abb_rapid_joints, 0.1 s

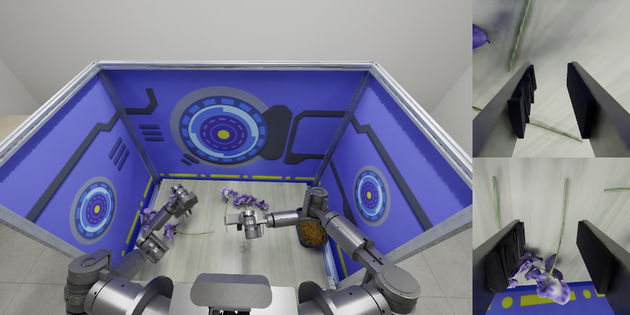R joints -24 90 1 -84 -131 -86 91, 431 19 158, 28 22 -93, -20 96 17, 41. L joints 45 78 -57 -81 -27 119 -93, 511 329 87, 2 1 -100, 71 -70 1, 24. Camera -90 -21 1312, 67 3 -75, 3 -100 -2
T_ROB_R: MoveAbsJ [-24.4,90.4,1.2,-83.8,-131.4,-86.3,91.3], vmax, fine, tool0;
T_ROB_R: g_MoveTo 40.6;
T_ROB_L: MoveAbsJ [44.7,78.3,-56.5,-81.4,-27.3,118.8,-93.3], vmax, fine, tool0;
T_ROB_L: g_MoveTo 23.7;

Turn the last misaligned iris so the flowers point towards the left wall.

T_ROB_R: g_MoveTo 40.7;
T_ROB_L: MoveAbsJ [43.2,74.3,-54.7,-80.1,-31.7,116.8,-82.0], vmax, fine, tool0;
T_ROB_L: g_MoveTo 23.1;
